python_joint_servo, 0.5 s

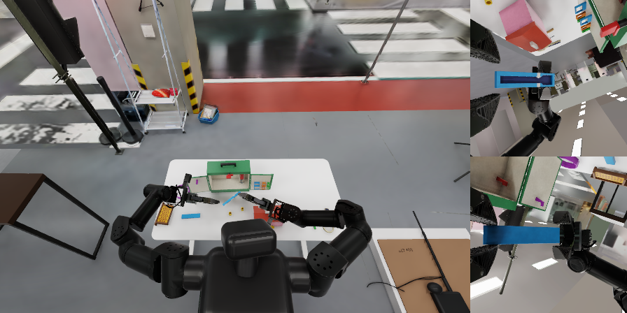R joints -77 -52 121 -111 45 16 -43, 413 22 259, 34 93 16, -38 -2 93, 26. L joints -42 60 -46 -88 86 60 -63, 371 138 243, -12 -99 -9, -38 -4 92, 42. Camera -114 14 1263, 62 3 -79, 2 -100 -2
right.servo_j([-1.348, -0.915, 2.110, -1.939, 0.794, 0.284, -0.754])
right.gripper.move(0.026)
left.servo_j([-0.734, 1.052, -0.810, -1.531, 1.497, 1.049, -1.104])
left.gripper.move(0.042)

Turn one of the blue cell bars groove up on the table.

right.gripper.move(0.000)
left.servo_j([-0.718, 1.031, -0.803, -1.559, 1.538, 1.044, -1.038])
